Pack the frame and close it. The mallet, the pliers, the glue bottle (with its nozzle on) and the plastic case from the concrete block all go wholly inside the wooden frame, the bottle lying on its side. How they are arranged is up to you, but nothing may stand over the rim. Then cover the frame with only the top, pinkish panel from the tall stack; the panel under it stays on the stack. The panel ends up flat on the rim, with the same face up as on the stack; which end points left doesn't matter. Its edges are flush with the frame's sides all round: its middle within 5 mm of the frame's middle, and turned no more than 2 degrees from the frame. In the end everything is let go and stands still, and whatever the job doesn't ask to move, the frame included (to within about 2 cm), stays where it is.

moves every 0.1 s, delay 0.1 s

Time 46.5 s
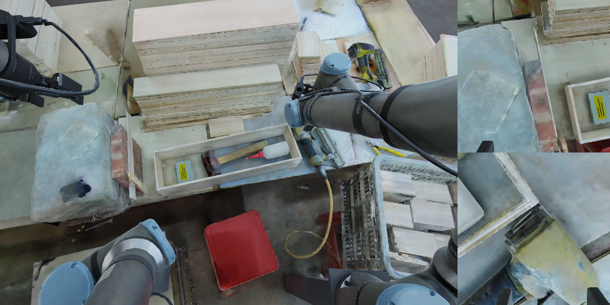C565 R585710374500600500540500591058 L405614334499597526600500503087

R595507484499512500500
R599507475499513500500
R630509462500518500500
R609508458500515500500
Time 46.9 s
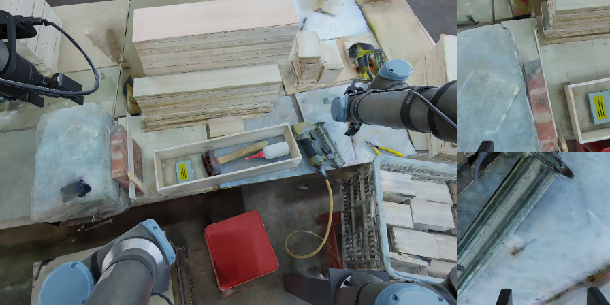C565 R631713365500600500559500581058 L405614334499597526600500503087

R587507460500512500500
R564505466500509500500
R538504478500506500500
R516502490
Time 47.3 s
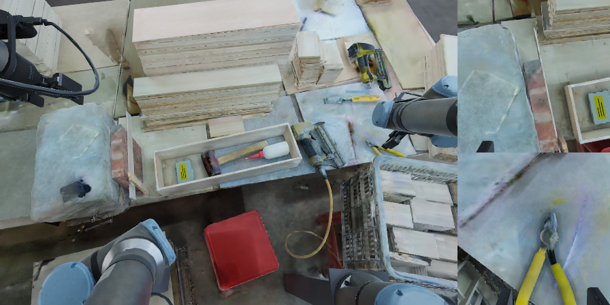C565 R657715352500600500569500573058 L405614334499597526600500503087

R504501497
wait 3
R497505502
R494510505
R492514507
